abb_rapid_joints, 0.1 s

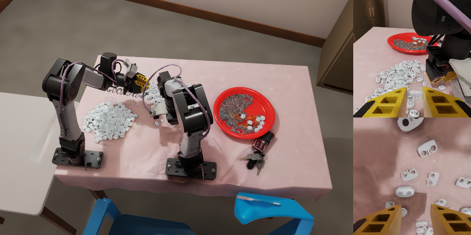R joints 25 88 46 -48 5 -77, 219 -142 34, 5 -7 -100, 98 22 3, 31. L joints -14 105 45 26 77 27, 306 -13 133, -6 -99 -13, -99 4 11, 16. Camera -462 -222 1162, 52 6 -85, 10 -99 0
T_ROB_R: MoveAbsJ [25.3,87.5,46.0,-47.8,4.8,-77.3], vmax, fine, tool0;
T_ROB_R: g_MoveTo 30.5;
T_ROB_L: MoveAbsJ [-14.1,105.2,45.1,26.3,77.0,27.0], vmax, fine, tool0;
T_ROB_L: g_MoveTo 15.8;

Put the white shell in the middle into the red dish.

T_ROB_R: MoveAbsJ [25.5,87.6,45.3,-49.1,4.8,-77.6], vmax, fine, tool0;
T_ROB_R: g_MoveTo 30.1;
T_ROB_L: MoveAbsJ [-13.3,104.2,46.2,26.9,79.4,29.3], vmax, fine, tool0;
T_ROB_L: g_MoveTo 10.3;
